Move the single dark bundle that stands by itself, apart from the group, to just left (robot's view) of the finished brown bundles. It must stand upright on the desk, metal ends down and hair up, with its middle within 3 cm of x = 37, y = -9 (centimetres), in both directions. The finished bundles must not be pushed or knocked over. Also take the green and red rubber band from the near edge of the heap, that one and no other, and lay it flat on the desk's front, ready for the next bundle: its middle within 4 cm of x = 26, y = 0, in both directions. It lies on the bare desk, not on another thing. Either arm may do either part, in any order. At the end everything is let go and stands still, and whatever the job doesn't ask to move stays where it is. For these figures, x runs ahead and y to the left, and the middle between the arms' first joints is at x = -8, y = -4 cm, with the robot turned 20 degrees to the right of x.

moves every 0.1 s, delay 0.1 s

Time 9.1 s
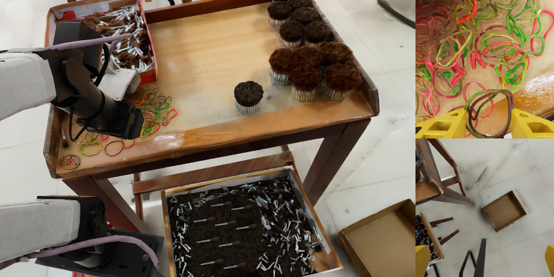C556 R615556314506589544599502484094 L447619334509594532596500474033

hold
L515501502499503500500
L530502506499505500500
L534502508499505499500
L535501510499503499500
L536500511500503500500
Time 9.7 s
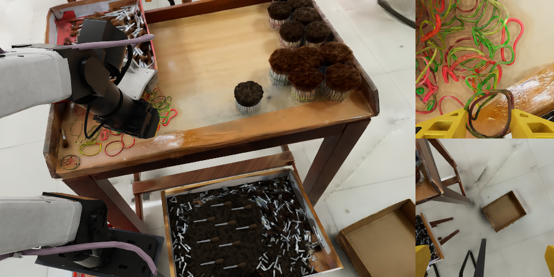C556 R615556314506589544599502484094 L459620336513594530593499464033

L540500512500504500500
L540500512499503500500
L540500512499503500500
L539501512500503501500
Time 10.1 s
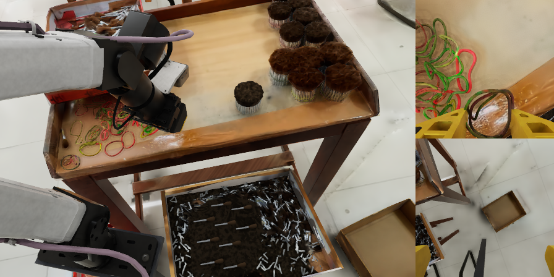C556 R615556314506589544599502484094 L472620339515595529590499457033

L538504511500504501500
L535506511500504501500
L530507509499503501500
L524505508499502501500
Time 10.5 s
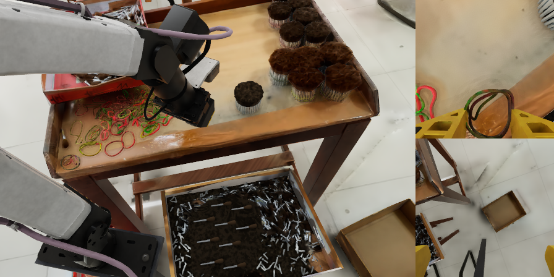C556 R615556314506589544599502484094 L484621342517595528587499450033

L515509506
L509512505
L504514502
L502514500
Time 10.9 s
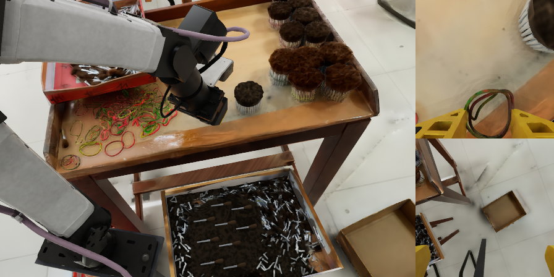C556 R615556314506589544599502484094 L489623344518594529586499449033

L501514498
L500516497
L500517495
L498518494498500502500
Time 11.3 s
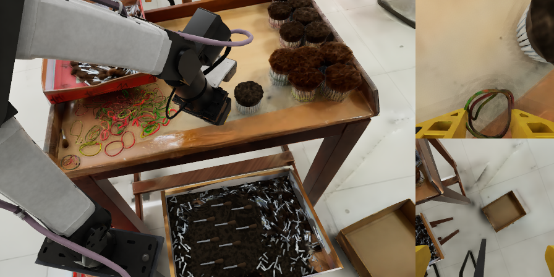C556 R615556314506589544599502484094 L491625346519593530586499449033

L496516493497500503500
L494515491496500503500
L493514491496500504500
L493513491496500503500
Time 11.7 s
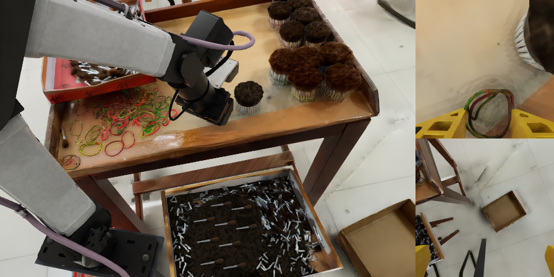C556 R615556314506589544599502484094 L491625346520593531586499449033

L494513491496500503500
L494513491496500503500
L494511492497500503500
L496507495
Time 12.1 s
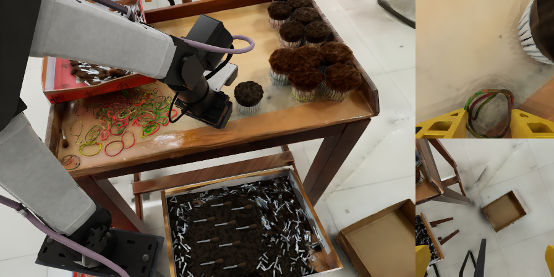C556 R615556314506589544599502484094 L490628345518594528586499449033

L498503498
L500501499
hold
L500501499500500500519
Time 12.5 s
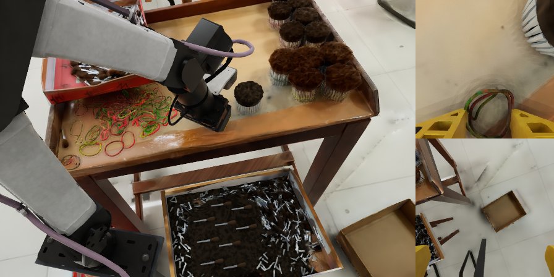C556 R615556314506589544599502484094 L490628344517594528586500449037

L500501499500500500519
L500501499499500500511
hold
hold
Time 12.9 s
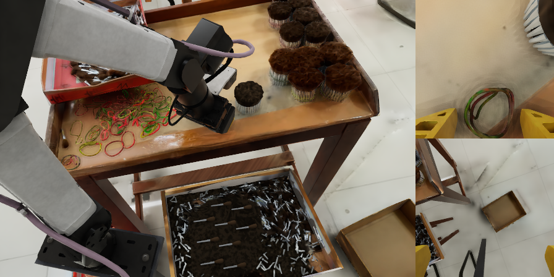C556 R615556314506589544599502484094 L489628344516594529586501450051

hold
L501489498
L501477499
L504456502
L509436509504500496500
L521436521507507494510
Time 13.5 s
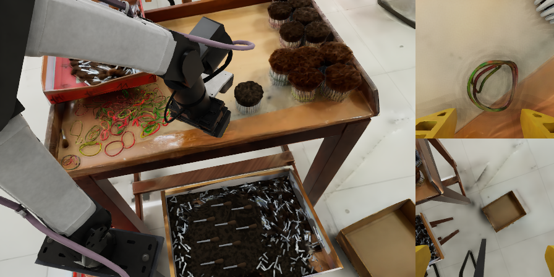C556 R615556314506589544599502484094 L486623340510598520586502450052

L526447525508514493510
L527468522504521496515
L526481518501525499510
L526487517500526499515
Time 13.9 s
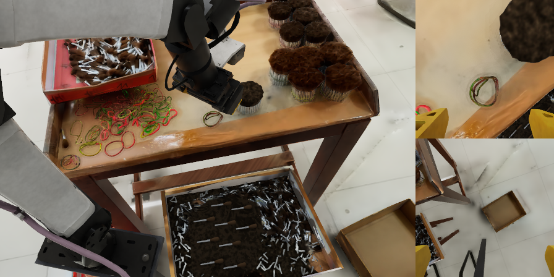C556 R615556314506589544599502484094 L494613346515597519576501435073

L524487516501524499511
L522485515502521498506
L517486513502515497500
L515486511502512497511
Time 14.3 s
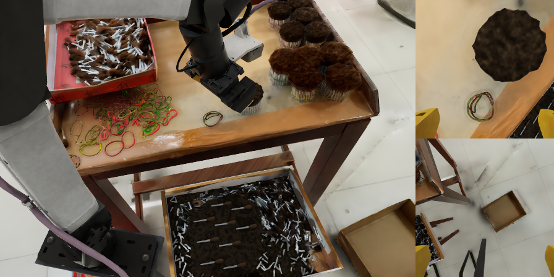C556 R615556314506589544599502484094 L498613349517597514564500423084

L514487510502511497511
L515487512502511497505
L514487512502511497500
L515487512502511497500
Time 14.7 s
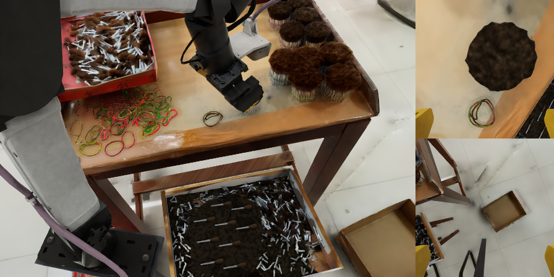C556 R615556314506589544599502484094 L501613350518598511556499417092

L513487510502510497500
L511487509502508497500
L509488508502505497500
L508488507503503496500
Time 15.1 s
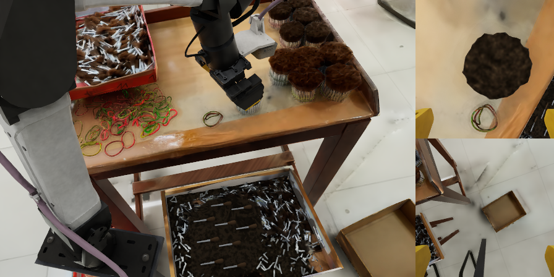C556 R615556314506589544599502484094 L502612351518598510552499414092

L507488507503502496500
L507488506502502496500
L507488506503502496500
L506489506502502497500
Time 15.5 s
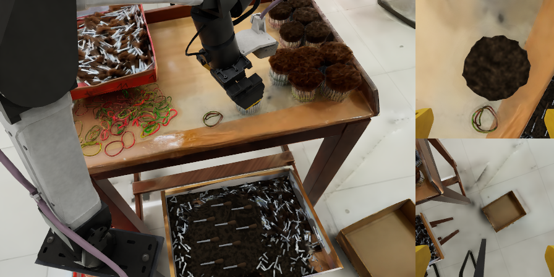C556 R615556314506589544599502484094 L503611352520598510550499414092

L503492504
L502494503
L500498500
hold
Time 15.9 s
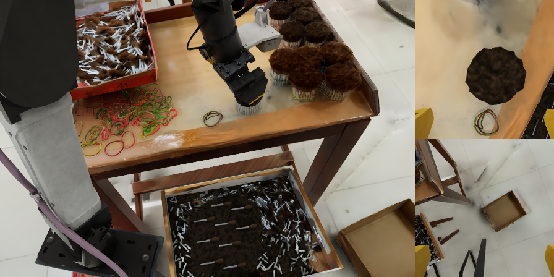C556 R615556314506589544599502484094 L504610353521597511549499413092

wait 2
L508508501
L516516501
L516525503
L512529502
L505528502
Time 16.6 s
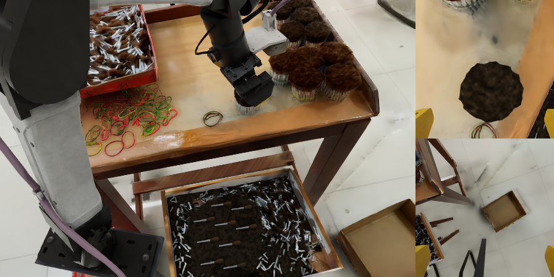C556 R615556314506589544599502484094 L509614354523597512548499412092

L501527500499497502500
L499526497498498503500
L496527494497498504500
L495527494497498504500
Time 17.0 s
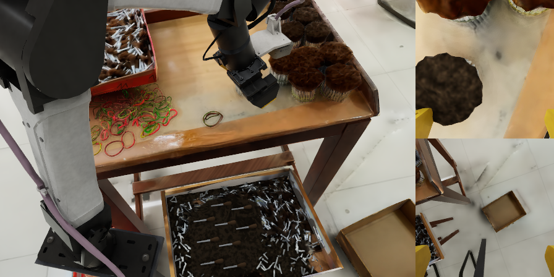C556 R615556314506589544599502484094 L512617357525596515548501412092

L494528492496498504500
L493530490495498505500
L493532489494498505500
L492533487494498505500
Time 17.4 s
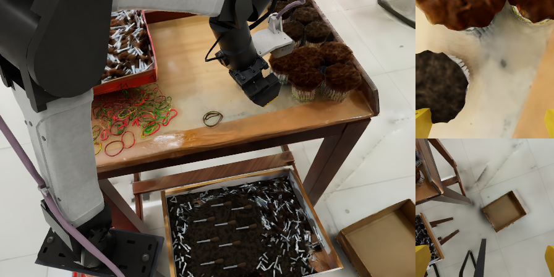C556 R615556314506589544599502484094 L513617358526595517549502413092

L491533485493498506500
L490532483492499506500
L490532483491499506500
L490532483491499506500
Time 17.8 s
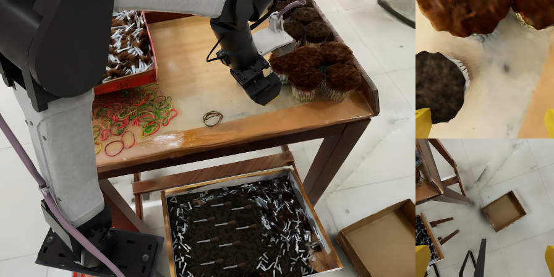C556 R615556314506589544599502484094 L513617359526595519549504413092

L490532483491499506500
L490531483491499506500
L490531483491499506500
L490531483491499506500
L490531483491499505500
L490531483491499505500
L490531483491499505500
L490531483491499505500
L490531483491499505500
L500500500500500500500
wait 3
L499494500499500501500
L498485501498500501500
L496482512497501502500
L496480526498502501500
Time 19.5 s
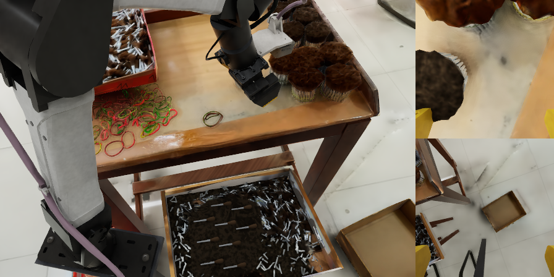C556 R615556314506589544599502484094 L512615358522597513548501412092

L496487539498502500500
L492494546498502501500
L495497534
L500507522502502499500
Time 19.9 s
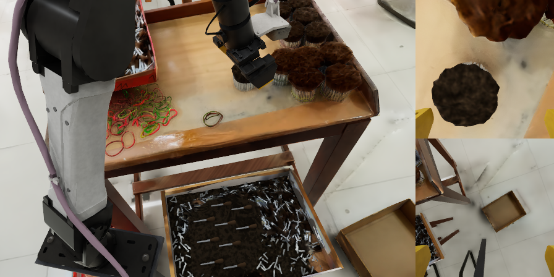C556 R615556314506589544599502484094 L510615368520598508548498412092

L503511513503502498500
L504511512503502498500
L502514508
L501515506
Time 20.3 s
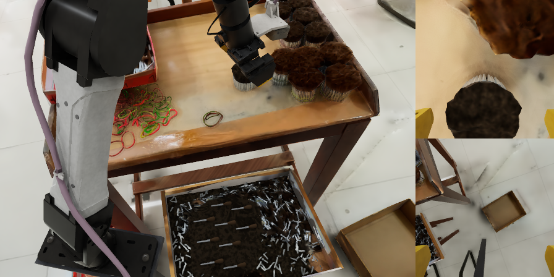C556 R615556314506589544599502484094 L512619371521597509546499411092

L501514505
L500513503
L499513501
L499513501
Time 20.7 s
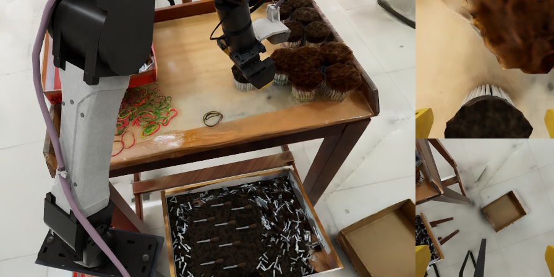C556 R615556314506589544599502484094 L513622372522597510546499411092

L499513501
L500513501
L499510500
L499507499
